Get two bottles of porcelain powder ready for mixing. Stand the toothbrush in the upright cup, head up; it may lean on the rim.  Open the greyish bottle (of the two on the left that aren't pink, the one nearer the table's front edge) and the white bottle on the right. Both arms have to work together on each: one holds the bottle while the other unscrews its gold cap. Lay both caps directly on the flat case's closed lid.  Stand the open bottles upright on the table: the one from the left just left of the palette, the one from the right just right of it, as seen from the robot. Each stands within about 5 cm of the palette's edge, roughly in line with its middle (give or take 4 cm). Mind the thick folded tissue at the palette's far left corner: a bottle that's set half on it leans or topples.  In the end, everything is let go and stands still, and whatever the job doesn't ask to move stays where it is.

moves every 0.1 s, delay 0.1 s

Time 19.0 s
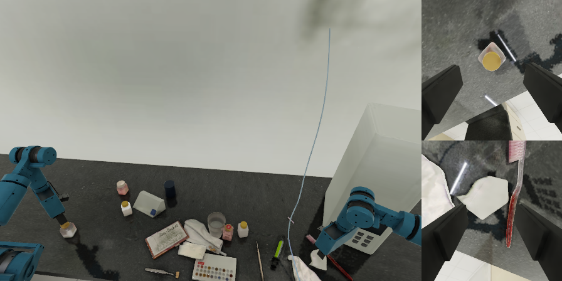C534 R608690347500600501590500544050e660614292 L354675375500600500576500435064e368622305 E500534

R522509498499502499500e515479498
R510503499e505492500
hold
hold
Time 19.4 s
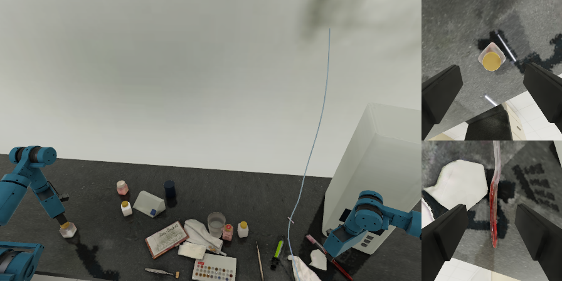C534 R616693346501600500591499542050e665606292 L354675375500600500576500435064e368622305 E500534

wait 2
R500503501500500500494 L500505500500500499494
R501507501500500500494 L499510500499500499494
R501508501500500500489 L499512499499500500492
R501508501500500500489 L499512499500500500494
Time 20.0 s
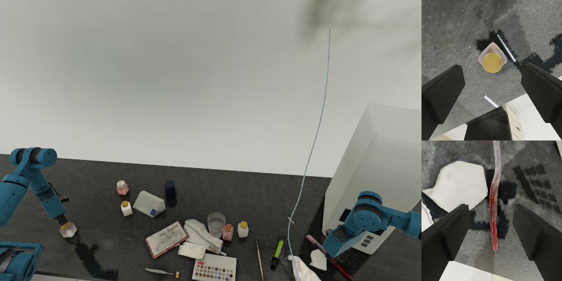C534 R616694347500600500591500541043e665607292 L353677375500600500577500436058e368622305 E500534

R501507500501500501489 L499513499500500500492
R500507500500500500489 L499513499500500500493
R500507500500500500493e500496503 L500512499500500500494
R500506500e501494503 L500512499
